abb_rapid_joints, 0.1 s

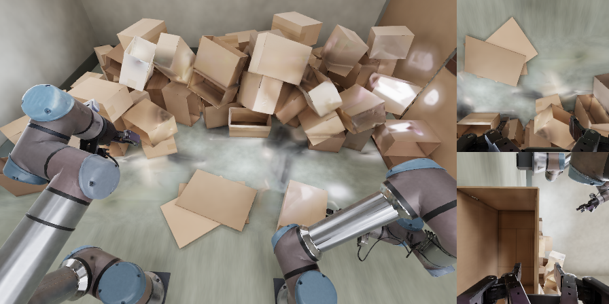R joints 17 -42 104 -62 -56 -89, 353 -463 127, 31 95 0, 0 0 100, 53. L joints 71 -127 112 -102 -82 -16, 369 336 543, 48 -2 -88, 1 100 -2, 88. Camera -116 -35 1074, 66 3 -75, 5 -100 0
T_ROB_R: MoveAbsJ [16.9,-42.0,104.4,-62.3,-55.7,-89.1], vmax, fine, tool0;
T_ROB_R: g_MoveTo 52.7;
T_ROB_L: MoveAbsJ [71.4,-127.2,112.0,-102.0,-81.9,-16.0], vmax, fine, tool0;
T_ROB_L: g_MoveTo 87.6;

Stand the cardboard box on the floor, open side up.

T_ROB_R: MoveAbsJ [17.7,-42.6,105.6,-63.1,-55.1,-89.0], vmax, fine, tool0;
T_ROB_R: g_MoveTo 50.6;
